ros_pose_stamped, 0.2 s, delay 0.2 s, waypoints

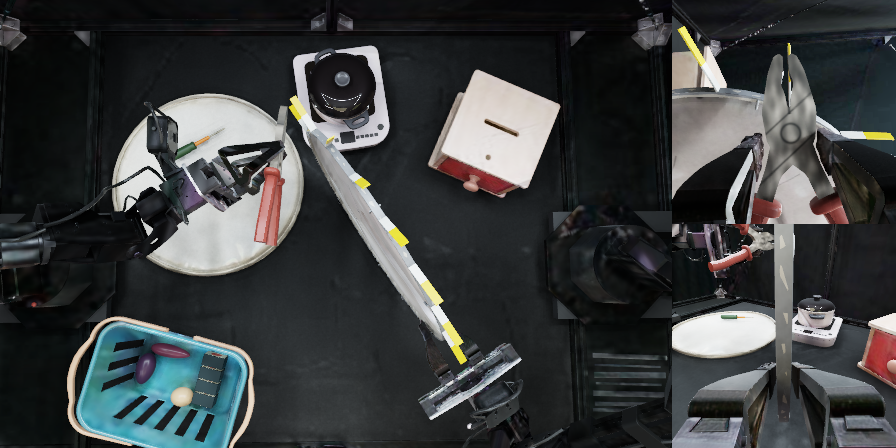R -85 -139 149, 84 52 -15, 53 -85 2, 10. L 144 78 250, 52 -85 1, -2 0 100, 33. Camera -2 8 857, 9 -2 -100, -1 -100 1
right_pose: {position: {x: -0.0854, y: -0.1393, z: 0.1489}, orientation: {x: -0.728, y: -0.217, z: -0.627, w: 0.173}}
right_gripper: {position: 0.0100}
left_pose: {position: {x: 0.1438, y: 0.0780, z: 0.2504}, orientation: {x: 0.678, y: 0.184, z: 0.199, w: 0.683}}
left_gripper: {position: 0.0327}

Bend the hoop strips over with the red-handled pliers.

right_pose: {position: {x: -0.0849, y: -0.1398, z: 0.1489}, orientation: {x: -0.727, y: -0.220, z: -0.626, w: 0.176}}
right_gripper: {position: 0.0000}
left_pose: {position: {x: 0.1460, y: 0.0747, z: 0.2545}, orientation: {x: 0.674, y: 0.190, z: 0.197, w: 0.687}}
left_gripper: {position: 0.0000}
